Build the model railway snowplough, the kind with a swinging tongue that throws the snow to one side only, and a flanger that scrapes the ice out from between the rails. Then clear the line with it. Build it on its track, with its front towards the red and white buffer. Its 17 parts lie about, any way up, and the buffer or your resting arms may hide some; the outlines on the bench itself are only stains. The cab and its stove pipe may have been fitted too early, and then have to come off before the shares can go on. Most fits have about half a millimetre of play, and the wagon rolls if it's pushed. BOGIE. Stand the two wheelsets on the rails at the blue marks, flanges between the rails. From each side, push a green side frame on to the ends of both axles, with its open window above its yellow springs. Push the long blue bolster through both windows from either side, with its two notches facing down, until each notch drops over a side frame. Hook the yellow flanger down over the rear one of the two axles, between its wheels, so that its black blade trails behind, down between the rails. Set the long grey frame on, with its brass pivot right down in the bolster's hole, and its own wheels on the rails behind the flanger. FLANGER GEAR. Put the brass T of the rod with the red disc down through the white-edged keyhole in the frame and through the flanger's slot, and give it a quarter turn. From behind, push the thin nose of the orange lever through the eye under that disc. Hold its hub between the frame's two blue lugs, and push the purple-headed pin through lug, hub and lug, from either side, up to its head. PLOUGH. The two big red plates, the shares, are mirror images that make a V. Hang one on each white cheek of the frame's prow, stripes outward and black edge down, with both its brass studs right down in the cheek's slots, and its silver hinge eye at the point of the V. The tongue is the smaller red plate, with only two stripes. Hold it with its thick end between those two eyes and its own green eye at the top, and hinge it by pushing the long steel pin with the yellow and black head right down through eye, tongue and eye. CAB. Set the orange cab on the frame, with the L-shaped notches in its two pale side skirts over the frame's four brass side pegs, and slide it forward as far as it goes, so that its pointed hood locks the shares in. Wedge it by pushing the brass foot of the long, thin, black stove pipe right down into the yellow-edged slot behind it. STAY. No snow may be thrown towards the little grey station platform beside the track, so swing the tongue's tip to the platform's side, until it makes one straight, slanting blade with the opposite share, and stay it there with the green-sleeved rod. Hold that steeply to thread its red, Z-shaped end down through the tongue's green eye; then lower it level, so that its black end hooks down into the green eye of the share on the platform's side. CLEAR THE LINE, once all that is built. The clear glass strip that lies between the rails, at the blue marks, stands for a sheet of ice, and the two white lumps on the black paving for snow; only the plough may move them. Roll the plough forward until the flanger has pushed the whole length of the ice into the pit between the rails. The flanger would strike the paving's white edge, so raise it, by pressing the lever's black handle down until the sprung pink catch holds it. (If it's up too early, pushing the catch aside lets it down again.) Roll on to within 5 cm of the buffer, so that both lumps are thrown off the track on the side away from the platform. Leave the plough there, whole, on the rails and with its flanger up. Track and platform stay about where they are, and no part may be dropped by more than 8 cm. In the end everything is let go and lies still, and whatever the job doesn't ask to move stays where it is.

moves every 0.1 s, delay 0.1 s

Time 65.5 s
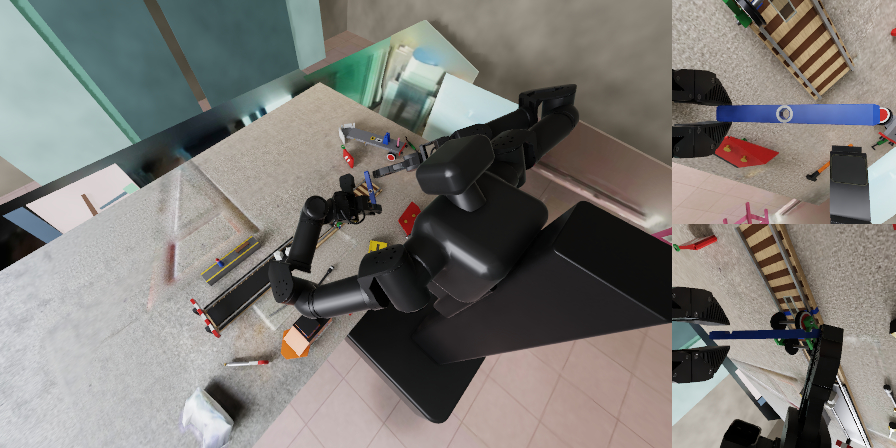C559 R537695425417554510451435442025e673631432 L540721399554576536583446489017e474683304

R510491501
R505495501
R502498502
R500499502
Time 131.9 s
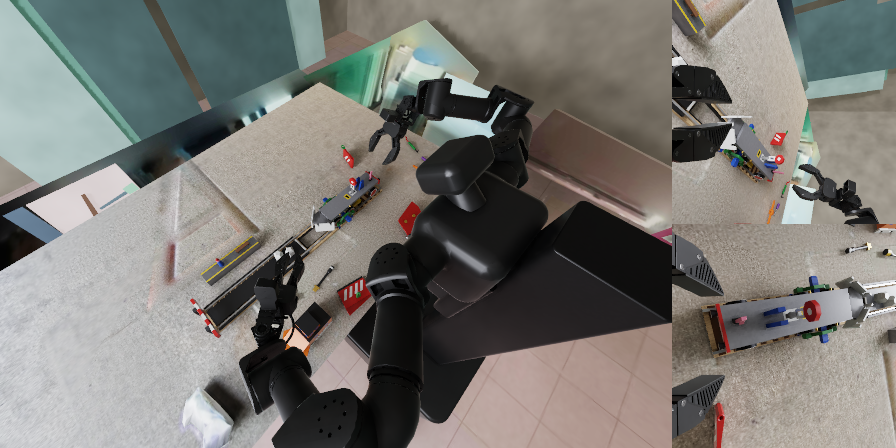C559 R540707456458587473445500584089e649649448 L466683333507534594600500492023e508614232

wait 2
R503495500501500499500
R506490500
R518481500503498498500
R530475498505496497500
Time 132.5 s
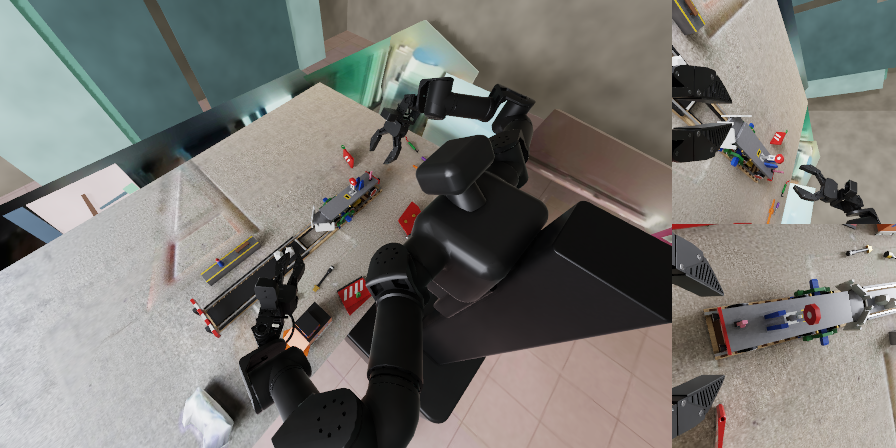C559 R543705455460588473445500583089e651646447 L466683333508534594600500492023e508614232

R543469496507495495500
R553466493509495493500
R557465493510496491500
R559467492509496489500
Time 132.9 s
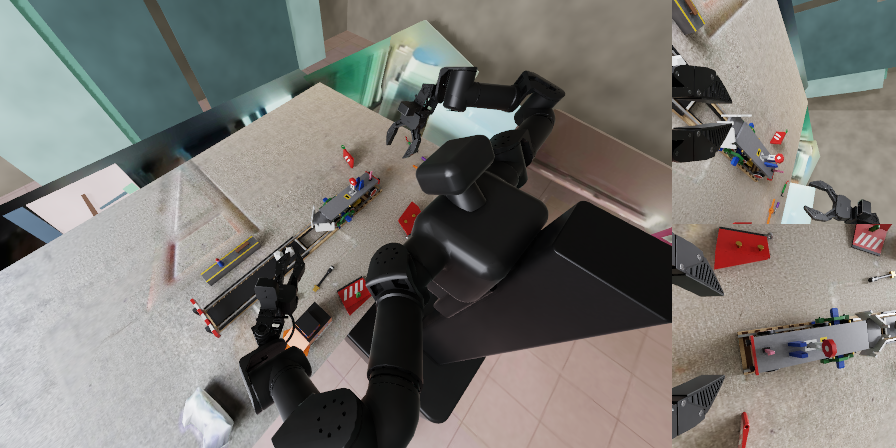C559 R562693452470593479439498579089e662634441 L466683333508534594600500492023e508614232

R550473493508498490500
R541477495507499492500
R527485497504499494500e513477480
R516490499503500496500e507483487
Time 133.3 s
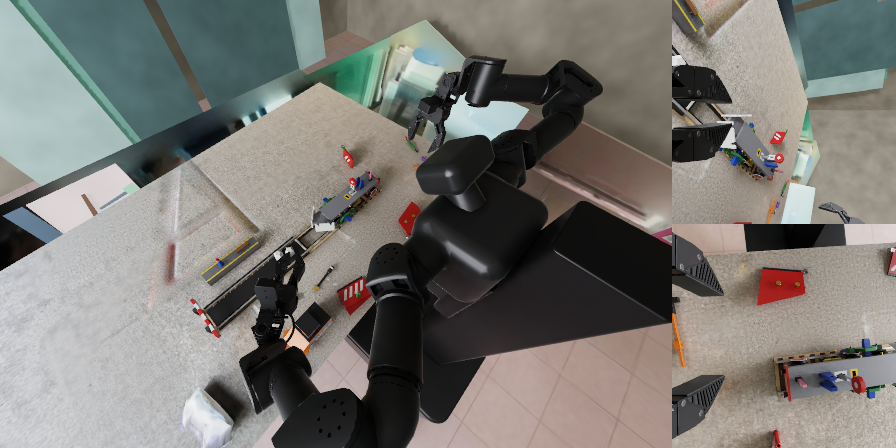C559 R581683449484598487436500576089e672622431 L466683333508534594600500492023e508614232

R508497499
R503499499
hold
hold
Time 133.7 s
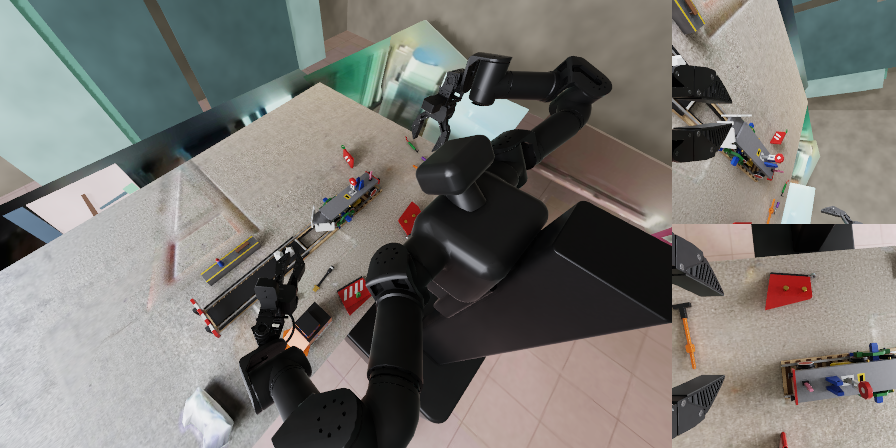C559 R584681448486598489435500576089e673618428 L466683333508534594600500492023e508614232

hold
R502500500502497499472
R503500499504493499472
R505507499508485497479
R507515500512478496492
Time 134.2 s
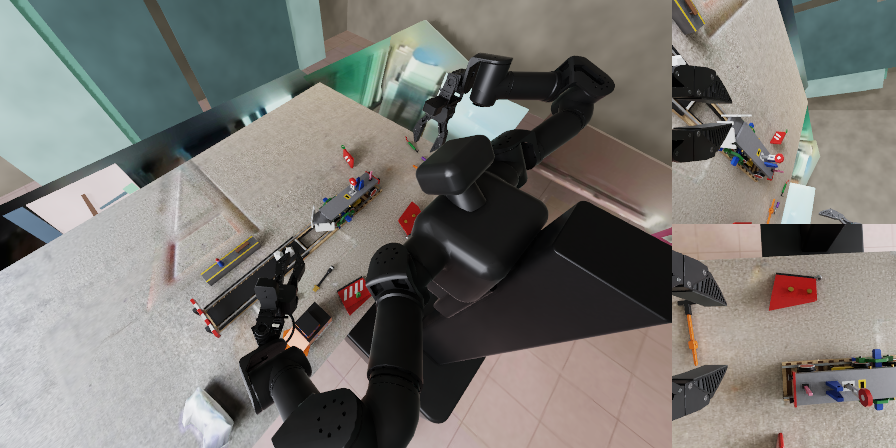C559 R584682448489599493429497571066e674617427 L466683333508534594600500492023e508614232

R508533504515469496500
R509547510517462496500
R514558515515459495500
R515563522514458496500
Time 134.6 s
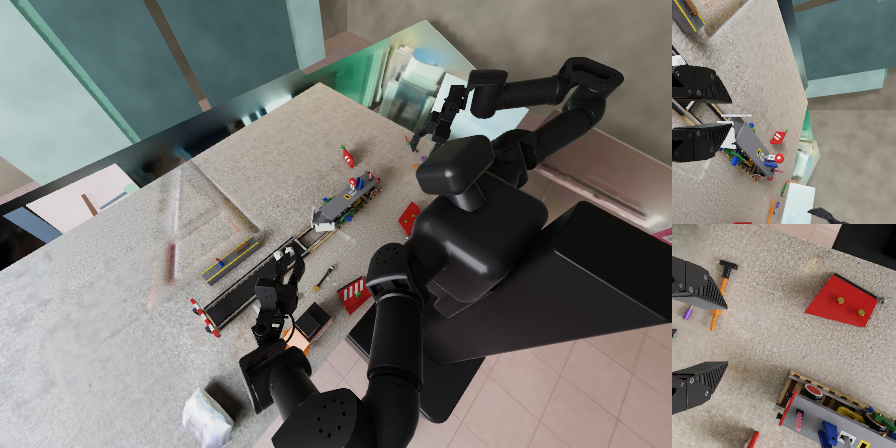C559 R586695453491599514404487525062e676613423 L466683333508534594600500492023e508614232

R521562530511459496500
R525559533508458495500
R528550538506459496500e489511519
R530543539504460496500e489513518
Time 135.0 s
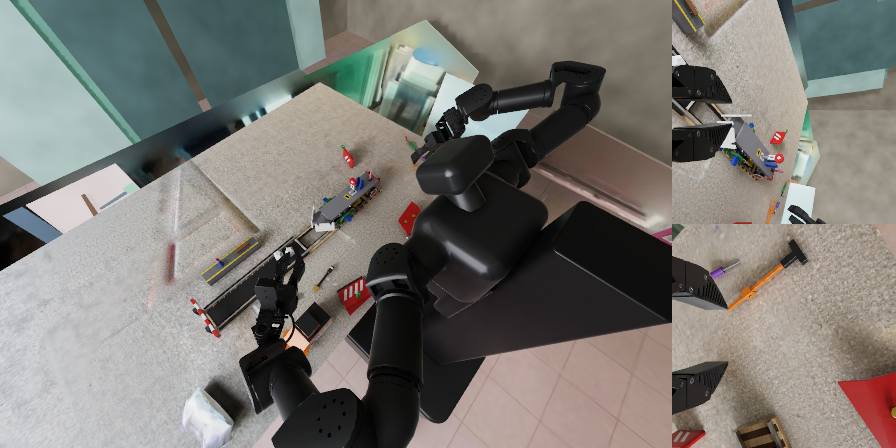C559 R592719466481595523409492458062e673615427 L466683333508534594600500492023e508614232

R528532534503469496500
R520524526501478498500
R510517516500487499500
R504514508500495499500
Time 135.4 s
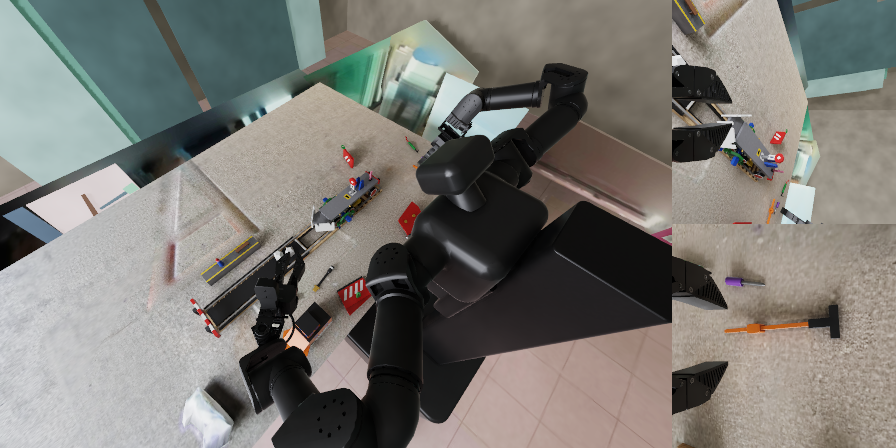C559 R602731479476595518435498424062e670620432 L466683333508534594600500492023e508614232

R500508502
R500503500
hold
hold
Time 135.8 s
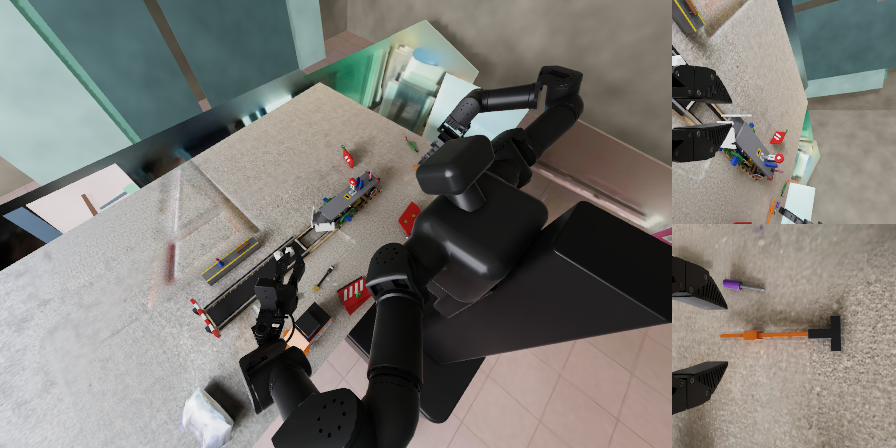C559 R602733480476595518437498422062e669622434 L466683333508534594600500492023e508614232

R499506500499500500469
R498510501499500500469
R496518502500499500477
R495525504500499501491
